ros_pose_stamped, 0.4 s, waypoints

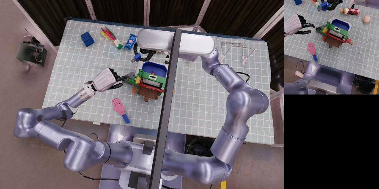R 409 88 405, -66 68 -31, 72 69 -4, 14, tips -26 96 106, -46 109 133, -41 79 80, -55 82 68, -71 77 58. L 329 148 293, 14 -79 -60, 37 -52 77, 39, tips 11 98 125, 30 127 150, 33 77 94, 46 80 80, 63 78 73. Camera 20 15 1177, 28 4 -96, 14 -99 0
right_pose: {position: {x: 0.4086, y: 0.0883, z: 0.4046}, orientation: {x: -0.329, y: -0.740, z: -0.218, w: 0.544}}
right_gripper: {position: 0.0138}
right_thumb: {thumb_x: -0.0256, thumb_y: 0.0958, thumb_z: 0.1060}
right_index: {index_x: -0.0460, index_y: 0.1085, index_z: 0.1332}
right_middle: {middle_x: -0.0415, middle_y: 0.0786, middle_z: 0.0802}
right_ring: {ring_x: -0.0551, ring_y: 0.0821, ring_z: 0.0680}
right_little: {little_x: -0.0706, little_y: 0.0768, little_z: 0.0579}
left_pose: {position: {x: 0.3292, y: 0.1483, z: 0.2926}, orientation: {x: 0.871, y: 0.202, z: -0.022, w: 0.447}}
left_gripper: {position: 0.0394}
left_thumb: {thumb_x: 0.0107, thumb_y: 0.0981, thumb_z: 0.1252}
left_index: {index_x: 0.0301, index_y: 0.1267, index_z: 0.1501}
left_middle: {middle_x: 0.0326, middle_y: 0.0774, middle_z: 0.0942}
left_ring: {ring_x: 0.0456, ring_y: 0.0803, ring_z: 0.0800}
left_little: {little_x: 0.0626, little_y: 0.0778, little_z: 0.0728}

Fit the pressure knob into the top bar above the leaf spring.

right_pose: {position: {x: 0.4532, y: 0.1551, z: 0.4179}, orientation: {x: -0.415, y: -0.790, z: -0.300, w: 0.337}}
right_gripper: {position: 0.0000}
right_thumb: {thumb_x: -0.0257, thumb_y: 0.0958, thumb_z: 0.1062}
right_middle: {middle_x: -0.0414, middle_y: 0.0786, middle_z: 0.0801}
left_pose: {position: {x: 0.2693, y: 0.1978, z: 0.2002}, orientation: {x: 0.936, y: 0.276, z: -0.011, w: 0.218}}
left_gripper: {position: 0.0465}
left_thumb: {thumb_x: 0.0105, thumb_y: 0.0985, thumb_z: 0.1246}
left_index: {index_x: 0.0301, index_y: 0.1263, index_z: 0.1500}
left_little: {little_x: 0.0625, little_y: 0.0778, little_z: 0.0727}
